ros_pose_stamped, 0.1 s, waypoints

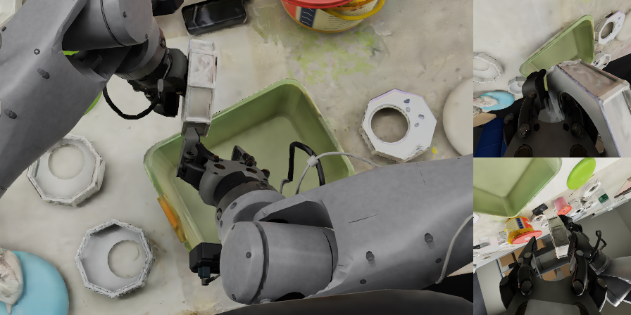R 391 41 280, 65 25 -71, 8 91 40, 62. L 486 67 221, -6 -31 -95, -9 -94 32, 22. Camera 188 24 1027, 25 -2 -97, -8 -100 0
right_pose: {position: {x: 0.3913, y: 0.0414, z: 0.2801}, orientation: {x: 0.112, y: 0.918, z: 0.179, w: 0.335}}
right_gripper: {position: 0.0624}
left_pose: {position: {x: 0.4856, y: 0.0672, z: 0.2211}, orientation: {x: 0.986, y: -0.050, z: -0.021, w: 0.159}}
left_gripper: {position: 0.0222}

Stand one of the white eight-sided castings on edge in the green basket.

right_pose: {position: {x: 0.3923, y: 0.0481, z: 0.2811}, orientation: {x: 0.101, y: 0.916, z: 0.162, w: 0.354}}
right_gripper: {position: 0.0617}
left_pose: {position: {x: 0.4858, y: 0.0698, z: 0.2202}, orientation: {x: 0.990, y: -0.030, z: -0.036, w: 0.135}}
left_gripper: {position: 0.0000}
